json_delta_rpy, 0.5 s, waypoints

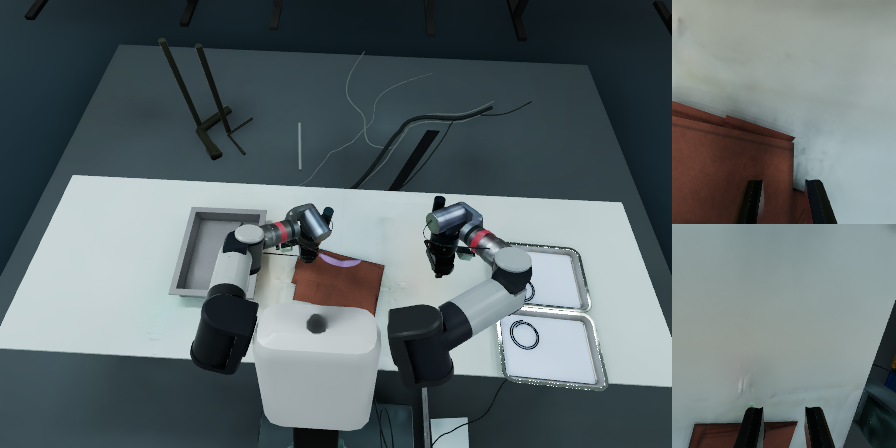R 301 -362 166, -34 -6 -94, -93 -16 34, 25. L 398 103 36, -4 17 -98, 98 19 0, 25. Camera -166 -33 1343, 47 2 -88, 5 -100 1

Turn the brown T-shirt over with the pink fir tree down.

{"right": {"position": {"x": 0.1, "y": 0.0, "z": 0.1}, "rotation": {"roll": 0.0, "pitch": 0.0, "yaw": 0.1}, "grip": 0.55}, "left": {"position": {"x": 0.3, "y": 2.8, "z": -5.8}}}
